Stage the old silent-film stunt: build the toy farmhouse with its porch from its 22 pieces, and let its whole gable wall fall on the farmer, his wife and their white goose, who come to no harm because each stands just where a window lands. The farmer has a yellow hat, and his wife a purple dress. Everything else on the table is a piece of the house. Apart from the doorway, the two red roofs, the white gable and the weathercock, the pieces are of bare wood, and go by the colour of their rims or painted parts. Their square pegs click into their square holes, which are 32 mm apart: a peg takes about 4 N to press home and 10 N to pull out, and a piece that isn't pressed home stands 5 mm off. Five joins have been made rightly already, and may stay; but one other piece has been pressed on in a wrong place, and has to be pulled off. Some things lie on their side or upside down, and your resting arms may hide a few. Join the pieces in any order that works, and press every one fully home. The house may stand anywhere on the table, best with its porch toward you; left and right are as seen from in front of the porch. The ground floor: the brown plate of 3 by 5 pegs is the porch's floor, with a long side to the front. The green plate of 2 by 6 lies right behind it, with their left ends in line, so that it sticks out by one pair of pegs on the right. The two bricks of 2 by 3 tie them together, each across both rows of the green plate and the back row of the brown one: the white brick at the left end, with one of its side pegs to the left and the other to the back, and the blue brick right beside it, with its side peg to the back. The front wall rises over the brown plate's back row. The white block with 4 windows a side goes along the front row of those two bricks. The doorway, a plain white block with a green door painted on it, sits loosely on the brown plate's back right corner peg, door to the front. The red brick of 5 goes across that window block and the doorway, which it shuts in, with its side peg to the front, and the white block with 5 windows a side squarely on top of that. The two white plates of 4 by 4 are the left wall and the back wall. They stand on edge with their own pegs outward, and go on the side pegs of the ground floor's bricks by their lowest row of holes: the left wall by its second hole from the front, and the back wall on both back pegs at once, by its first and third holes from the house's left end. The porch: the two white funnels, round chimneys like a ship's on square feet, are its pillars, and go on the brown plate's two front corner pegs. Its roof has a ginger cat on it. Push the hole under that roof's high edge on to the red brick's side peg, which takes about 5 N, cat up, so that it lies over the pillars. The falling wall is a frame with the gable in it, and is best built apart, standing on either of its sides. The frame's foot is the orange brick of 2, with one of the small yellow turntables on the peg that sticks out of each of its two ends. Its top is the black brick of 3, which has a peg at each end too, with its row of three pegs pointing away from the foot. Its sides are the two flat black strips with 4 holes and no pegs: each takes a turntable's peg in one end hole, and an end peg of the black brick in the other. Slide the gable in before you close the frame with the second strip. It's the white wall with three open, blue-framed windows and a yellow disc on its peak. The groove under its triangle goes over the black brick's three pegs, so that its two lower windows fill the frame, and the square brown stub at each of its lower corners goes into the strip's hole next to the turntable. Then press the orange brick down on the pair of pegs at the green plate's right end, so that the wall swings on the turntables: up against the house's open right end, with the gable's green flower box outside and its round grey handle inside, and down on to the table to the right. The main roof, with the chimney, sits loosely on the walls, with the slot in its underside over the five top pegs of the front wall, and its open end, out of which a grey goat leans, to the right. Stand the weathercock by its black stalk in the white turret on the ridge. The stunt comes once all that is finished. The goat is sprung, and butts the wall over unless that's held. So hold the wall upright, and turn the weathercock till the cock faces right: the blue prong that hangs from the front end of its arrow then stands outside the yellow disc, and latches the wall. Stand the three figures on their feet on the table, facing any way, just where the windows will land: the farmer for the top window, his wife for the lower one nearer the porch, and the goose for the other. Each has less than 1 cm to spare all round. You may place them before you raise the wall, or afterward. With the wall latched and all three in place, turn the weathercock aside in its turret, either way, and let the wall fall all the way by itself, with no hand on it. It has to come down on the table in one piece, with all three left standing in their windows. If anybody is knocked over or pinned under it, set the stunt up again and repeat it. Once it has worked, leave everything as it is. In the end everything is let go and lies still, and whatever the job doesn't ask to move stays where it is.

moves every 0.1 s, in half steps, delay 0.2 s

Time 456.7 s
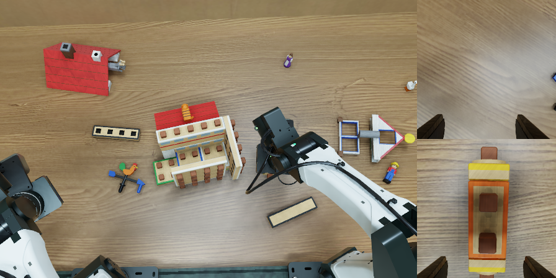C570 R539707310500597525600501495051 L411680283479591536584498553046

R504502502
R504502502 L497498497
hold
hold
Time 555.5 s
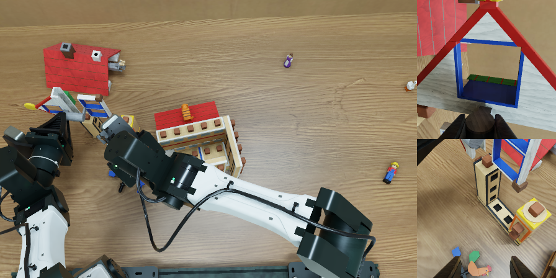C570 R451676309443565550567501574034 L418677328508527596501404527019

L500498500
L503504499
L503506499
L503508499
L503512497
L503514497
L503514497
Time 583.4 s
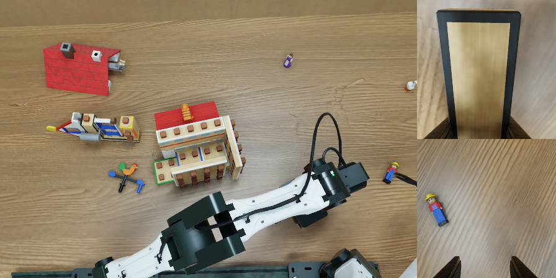C570 R620677283540588527553502415034 L550710283500600499546499411030

R439474631516440492500 L445340549509458478490
R430474627516442494500 L440346544509456478490
R419476620518442494500 L431354541508454480490
R410476616518442494500 L425360538508452480490
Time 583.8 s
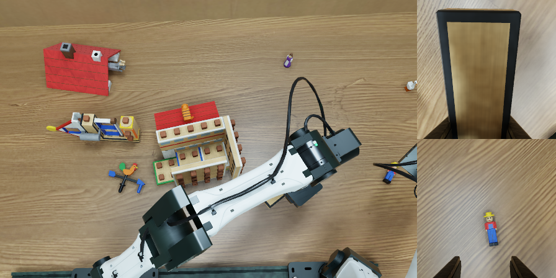C570 R613675304533583544576504436034 L541690292505600502563498422030

R400476605517444496500 L418380541508446482490
R393474600519444497500 L411396547507440483490
R385474593518446499500 L399432551502430490490
R381474587518446499500 L391462554497424497490
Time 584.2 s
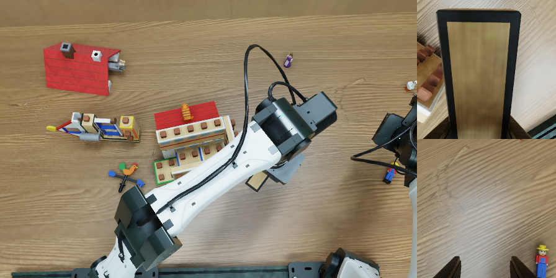C570 R601674320522579557590505458034 L530675298508600505579497438031

R374476578518448499500 L383478553494418498490
R369476569518448499500 L379484551494414500490
R365476558517448501500 L379480545497412497490
R364476551517448501500 L380474539500412496490
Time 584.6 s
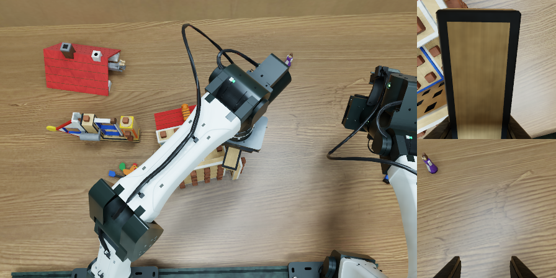C570 R580672335504573568599506487034 L511671311506600505598495478031

R359476541516450502500 L377472529500412496490
R356476533516450502500 L377474524499412497490
R354478523516450502500 L376478516499412497490
R354478517516452504500 L377480509499412497490
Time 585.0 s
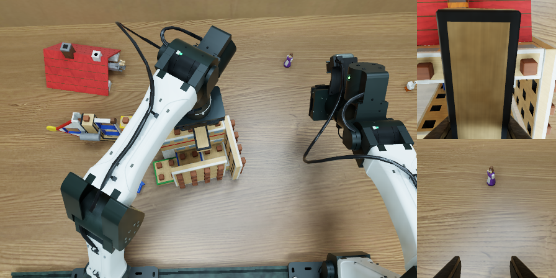C570 R561671342489569571599506510034 L494671320504600505598495519031

R352478507516452504500 L380482508502410496490
R352476501516452504500 L381484509504410495490
R352476490516452504500 L382508512499410497490
R354478482515454506500 L384530514494412500490
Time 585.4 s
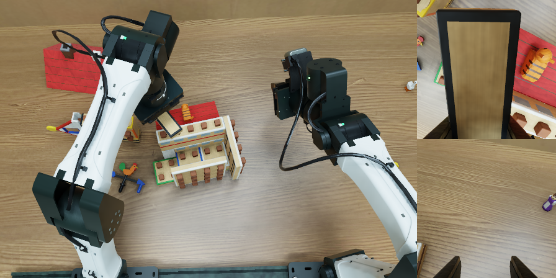C570 R536670345469563571593505536034 L470671326502600503574497567031

R356480472515454506500 L389540516496416500490
R356480466514454508500 L394550516496418500490
R359480458514454508500 L414554509496432500490
R360478452514454508500 L429552503496442500490
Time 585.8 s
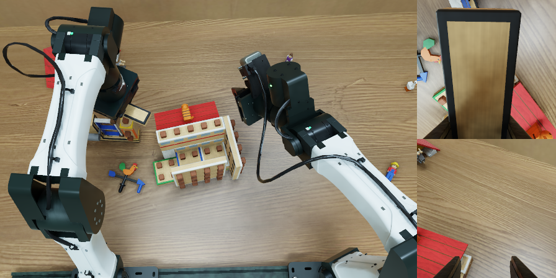C570 R513669341452558566582504556034 L449675331502600502536497593031

R363480443514456508500 L458544497496462500490
R366480437514456508500 L476540494497476501490
R371480429513456510500 L490532492497486501490
R375480426513456510500 L496524488497492501490
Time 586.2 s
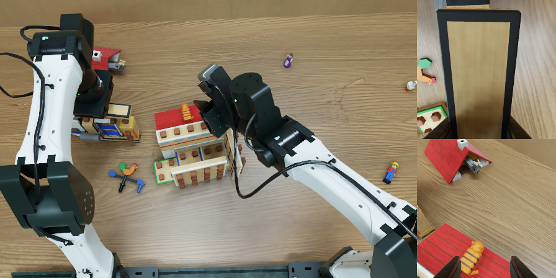C570 R492668334437553557568502573034 L438683333501600502509498600031

R391482428511462509500 L498514488497498501490
R406484435510466508500 L498512490497502501490
R431484452508474506500 L498506490
R447482465507478505500 L498506490
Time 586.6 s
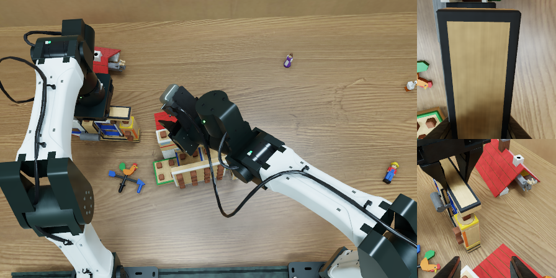C570 R474667322425548546553501585034 L438686333501600501506499600031

R474502480501490503500 L498508490
R490522487498496499500 L498506490
R494522489 L498506490
R496524490 L497506492
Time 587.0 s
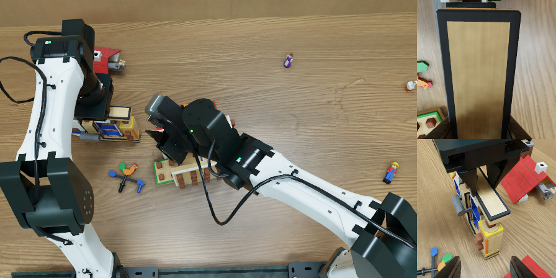C570 R468667318422547542547500588034 L438686333501600501506499600031

R494522489 L497506492
R494520489 L497506492
R494520489 L497506492
R494518489 L497506492
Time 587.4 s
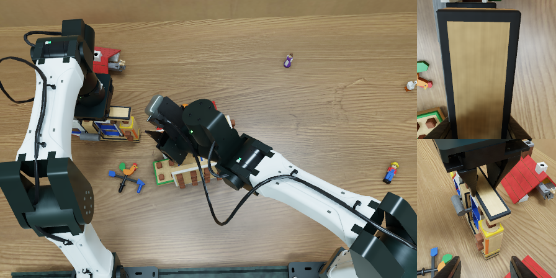C570 R468667318422547542547500588034 L438686333501600501506499600031

R494518489 L499504493
R496516490 L500500496
R495512491 L499498497
R495512491 L499496497
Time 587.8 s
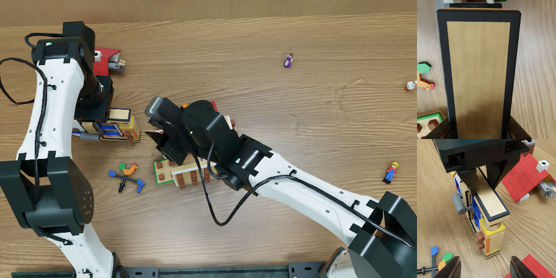C570 R468668318422547542547500588034 L438687332501600500506500600031

R495510491 L499496497
R495510491 L499494497
R495512491 L499494497
R495510491 L499494497
R495510491 L499494497
R495510491 L499494497
R495510491 L500494500
R495510491 L500494500
R497510492 L500494500
R498506495 L500494500
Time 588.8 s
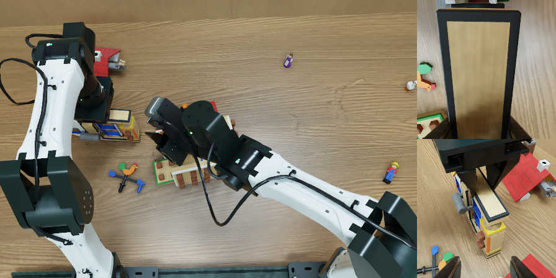C570 R468669317422547541547500588034 L437688332501600500507500600031

L500494500
L500492500
L500492500
L500492500
